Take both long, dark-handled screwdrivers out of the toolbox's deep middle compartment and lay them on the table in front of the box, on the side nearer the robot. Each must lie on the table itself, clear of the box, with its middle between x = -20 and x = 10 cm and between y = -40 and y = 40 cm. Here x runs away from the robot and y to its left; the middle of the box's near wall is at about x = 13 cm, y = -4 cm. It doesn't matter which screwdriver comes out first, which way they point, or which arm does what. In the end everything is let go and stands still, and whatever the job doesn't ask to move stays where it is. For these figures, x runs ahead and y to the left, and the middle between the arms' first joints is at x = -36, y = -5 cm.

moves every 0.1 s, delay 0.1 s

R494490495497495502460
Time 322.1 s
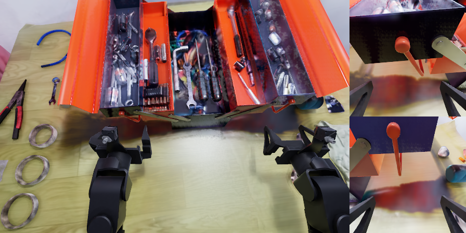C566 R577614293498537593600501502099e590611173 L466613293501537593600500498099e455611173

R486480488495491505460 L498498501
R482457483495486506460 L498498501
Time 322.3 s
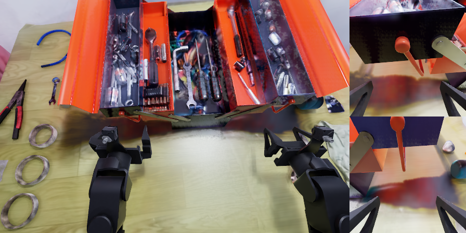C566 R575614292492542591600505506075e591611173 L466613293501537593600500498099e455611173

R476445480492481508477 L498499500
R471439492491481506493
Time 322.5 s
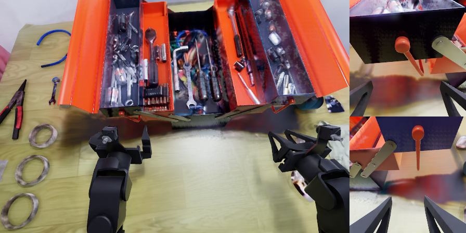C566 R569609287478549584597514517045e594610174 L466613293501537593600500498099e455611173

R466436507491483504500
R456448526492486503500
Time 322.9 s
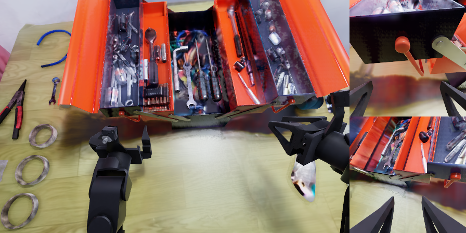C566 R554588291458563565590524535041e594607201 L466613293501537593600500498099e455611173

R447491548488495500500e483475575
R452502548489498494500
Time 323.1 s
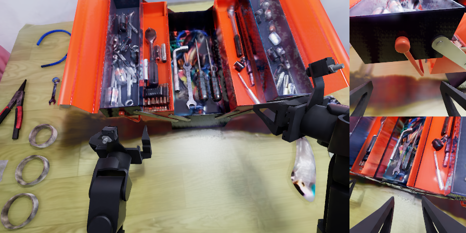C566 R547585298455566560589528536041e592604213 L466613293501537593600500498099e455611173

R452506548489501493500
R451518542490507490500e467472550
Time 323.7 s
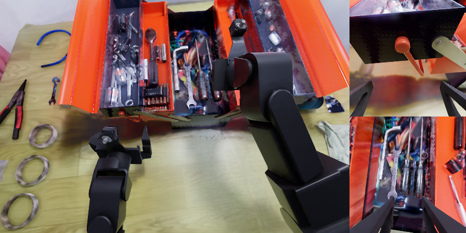C566 R528595324488583555599507510041e575589240 L466613293501537593600500498099e455611173

R484532516494504494500e485482517
R495526513496502497500e497485514
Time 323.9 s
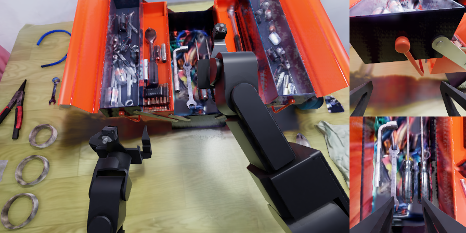C566 R523602327495585552600503505041e569586244 L466613293501537593600500498099e455611173

R499519512498499496500
R500510507
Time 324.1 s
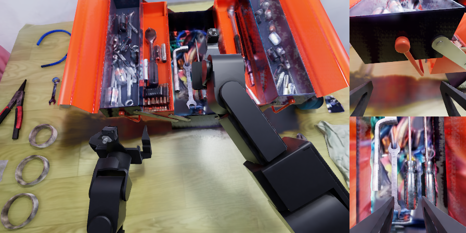C566 R522607330498586551600501504041e568584246 L466613293501537593600500498099e455611173

R500504503
R499498502
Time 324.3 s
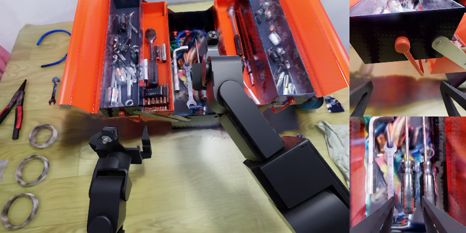C566 R523609330499587549600500503041e568583246 L466613293501537593600500498099e455611173

R498497502
R498497502
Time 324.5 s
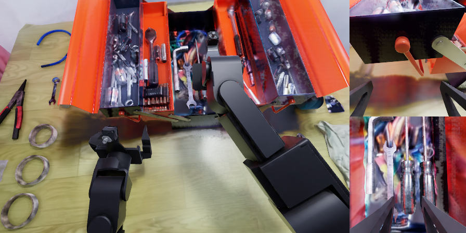C566 R523609330499587549600500503041e568583246 L466613293501537593600500498099e455611173

R498497502
R499498502
hold
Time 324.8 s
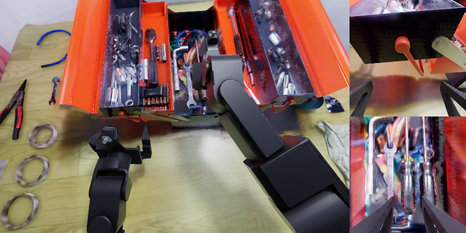C566 R523608331499587550600500503041e568583247 L466613293501537593600500498099e455611173

hold
hold
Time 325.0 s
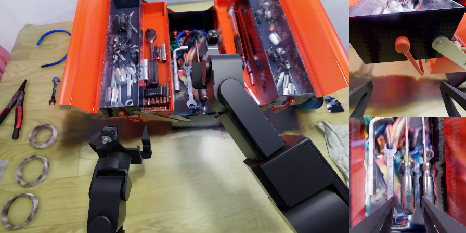C566 R523608331499587550600500503041e568583247 L466613293501537593600500498099e455611173

R498510504498500500500
R496520507496500500500
R496526508495500500500
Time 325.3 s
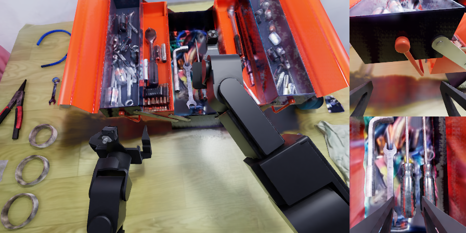C566 R523610332499587549600500504041e568582247 L466613293501537593600500498099e455611173

R494526508496500500500
R497521506497500500500e496489508
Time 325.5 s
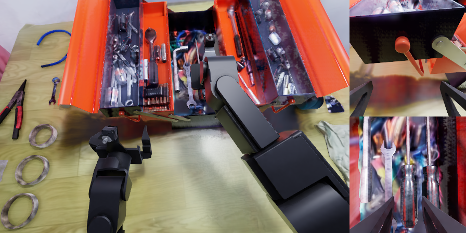C566 R523615334498588547600500504041e566581249 L466613293501537593600500498099e455611173

R497515503e499490508
R501510505500500497500
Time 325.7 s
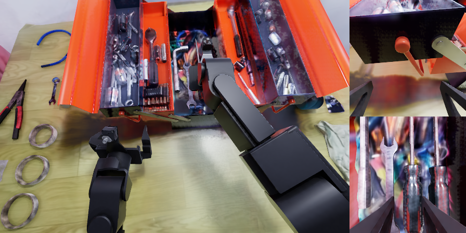C566 R521619335496589545600502505041e565579250 L466613293501537593600500498099e455611173

R501513504
R501515503
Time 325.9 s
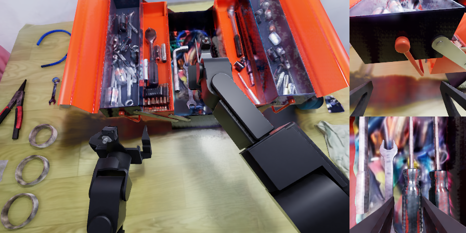C566 R522620337498589546600500504041e565577251 L466613293501537593600500498099e455611173

R495512503
R492505501
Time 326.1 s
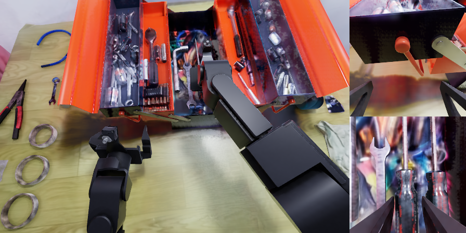C566 R523624338499589546600499503041e565577252 L466613293501537593600500498099e455611173

R494501499
R496499499
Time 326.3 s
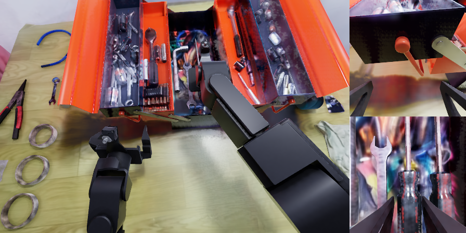C566 R522624338499589545600499503041e564576252 L466613293501537593600500498099e455611173

R496499499
R496499499
R496499499
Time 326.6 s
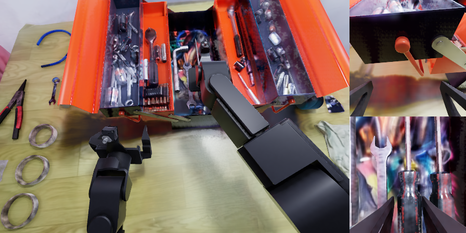C566 R522624338499589545600499503041e563576252 L466613293501537593600500498099e455611173

R497500499
hold
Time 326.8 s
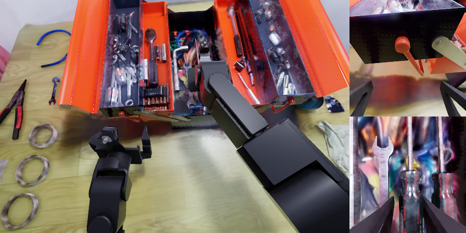C566 R521624338499589545600500503041e563576252 L466613293501537593600500498099e455611173

Re502497502
R499500500500499500479
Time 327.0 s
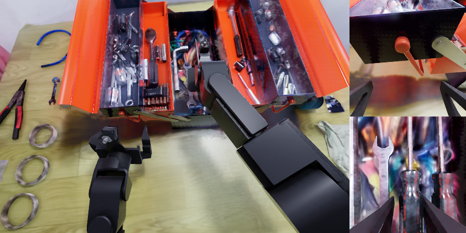C566 R521624338498589545600501503041e563576252 L466613293501537593600500498099e455611173

R503499502501499498479
R506500501500501499489e500503498
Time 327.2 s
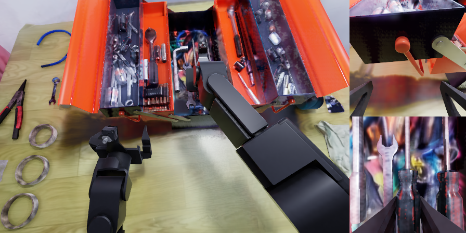C566 R520624338497590544600501504033e563575252 L466613293501537593600500498099e455611173

R505500501500500499489e500503498
R498503498499501502489
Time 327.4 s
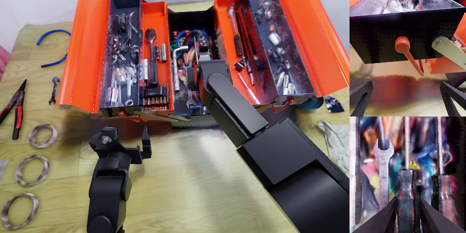C566 R522623339499589546600499504032e563575252 L466613293501537593600500498099e455611173

R498493495
R499483493501499500490
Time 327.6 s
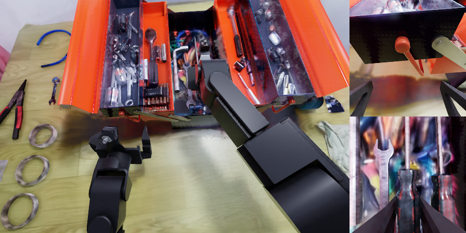C566 R522624338499590543600500503032e563576252 L466613293501537593600500498099e455611173

R498460495506498500490
R502449492506499500490
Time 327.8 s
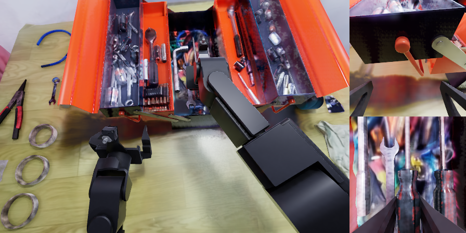C566 R519619336497590544600501504032e564576252 L466613293501537593600500498099e455611173

R507452494507500500490e522498503
R506458496507500500490e521494505
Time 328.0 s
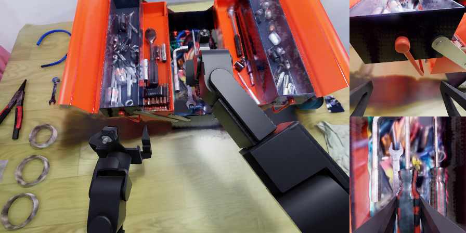C566 R519610334497589546600501504032e566577252 L466613293501537593600500498099e455611173

R505475498504498498490
R504482505504499500490
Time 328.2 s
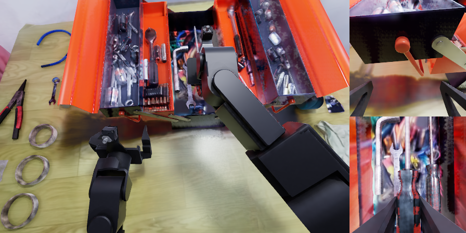C566 R519606332497588546600501505032e569576252 L466613293501537593600500498099e455611173

R505488506504500499490
R507490506503501499490
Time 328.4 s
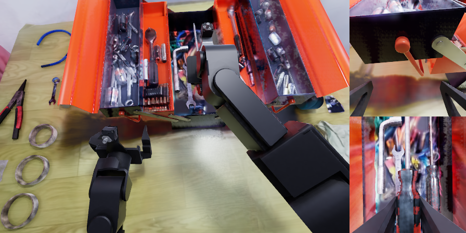C566 R519605332497588547600501505032e569576252 L466613293501537593600500498099e455611173

R506491505
R506490505
R506491505
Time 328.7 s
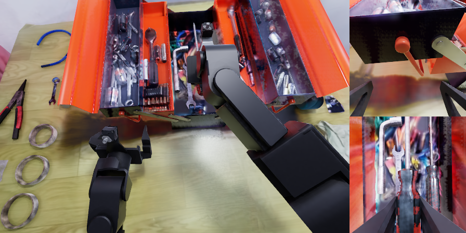C566 R519604332497588548600501505032e570576253 L466613293501537593600500498099e455611173

R504494504
R502498501
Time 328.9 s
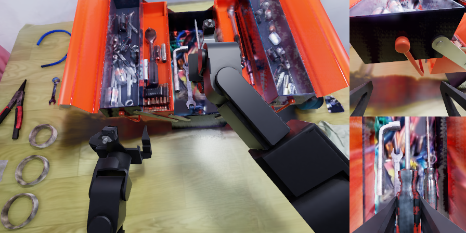C566 R520603333497587549600500505032e570575253 L466613293501537593600500498099e455611173

hold
hold
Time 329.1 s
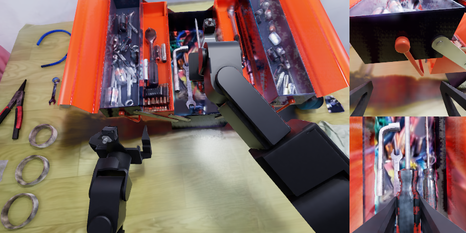C566 R520602333497587549600500505032e570575253 L466613293501537593600500498099e455611173

hold
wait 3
R502500486501499502490 L500500500500500500460
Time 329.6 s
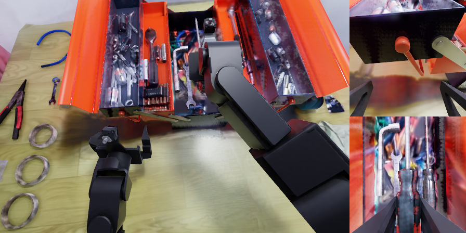C566 R520602333498587550600500505032e571575253 L466613293501537593600500498099e455611173

R504499472501497503490 L500500500500500500460
R505502450502494505490 L500500500500500500460
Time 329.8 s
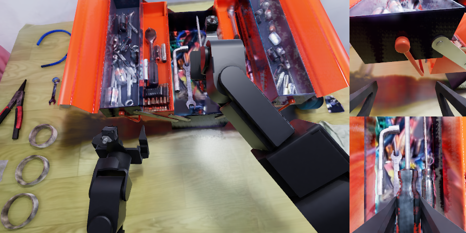C566 R522598330495586552600502506032e574578251 L466613293501537593600500498065e455611173

R506508435502492506490 L500500500500500500475
R505505427503489507490e543532462 L506490494497503497491
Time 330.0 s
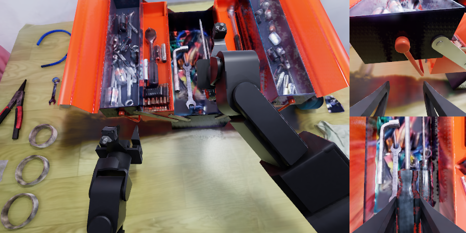C566 R524600319490585552599505510032e581584245 L466613293501537593600500498041e455611173

R506499428504489507490e543523464 L512481488494506494500
R512498430503487504490 L520459483492510492500
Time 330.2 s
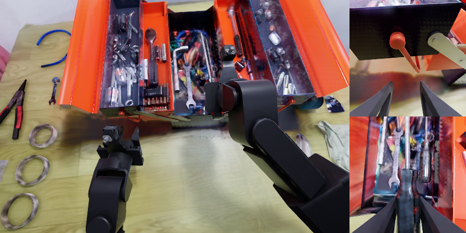C566 R526600309486584553599508514032e587589239 L468613292506542591600496495040e455611173

R515502430501486503490 L525449479489513491500
R524507432500486501490 L531442493490513492500
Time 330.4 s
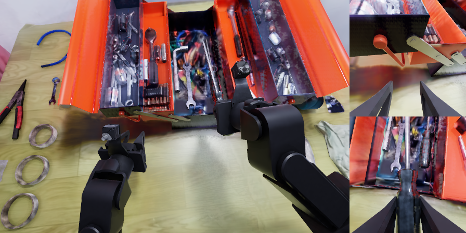C566 R530599297480582554597510521032e597591232 L474608286518552584598486488040e454611174

R530509435500485499490 L537442506489512492500
R535510438500484498490e566486460 L545454526489508492500
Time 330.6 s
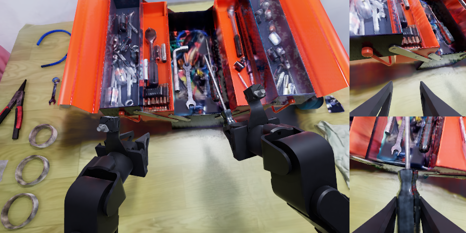C566 R536600285475582552595509531032e607592224 L479599284527560575596480481040e455611182

R538510441500484497490e569475460 L551467537490506492500
R541514442500484494490 L552483544487504494500e518482575
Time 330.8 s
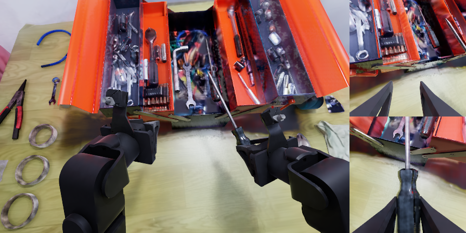C566 R543601274471581550591507541032e620589216 L488590289535564569594473478040e458610197

R537519440499484496490 L546493547486503495500e509475570
R533535448497488495490 L543501547486503498500
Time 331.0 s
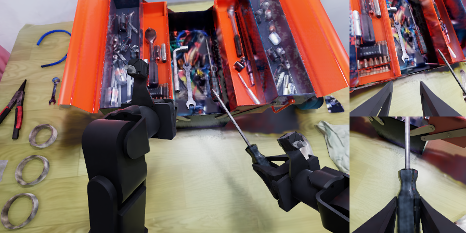C566 R551604264468582548585503552032e633583208 L498586298540568562591465479040e463606211

R531547458495491493490 L541507548484499497500
R517559472492494494490 L544519546484496496500e522472547
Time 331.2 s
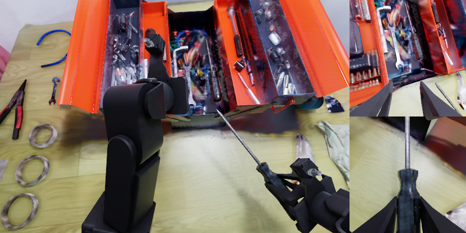C566 R558610254466582546579498561032e643576198 L507586310541573554591460485040e467600226

R513568482490499494490 L543528544484495496500e517471542
R507558491491501495490 L532541537484495498500
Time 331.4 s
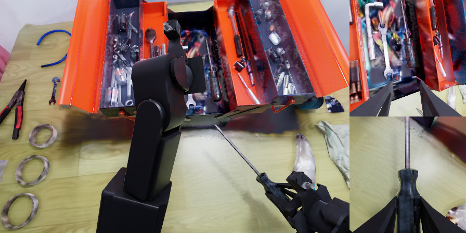C566 R560618252468584543578498562032e644575195 L514588317542576550590457490040e470596232

R503545491492501496490 L528545534485493497500
R496532493495501499490 L526539522488496497500e512482520
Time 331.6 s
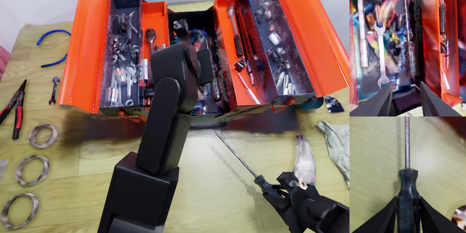C566 R563627251472588539578497562032e644575195 L519596325541579546589455498040e473591238

R494527492496500500490 L520532515492499499500e502484517
R495520491496500500490 L508524511497500504500
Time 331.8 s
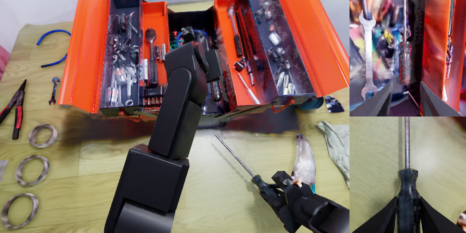C566 R563631251472588539579497562032e643577195 L525602328544580541587451504040e476588241

R495515491496500501490 L503522509497500502500
R494511491496500501490 L503513504
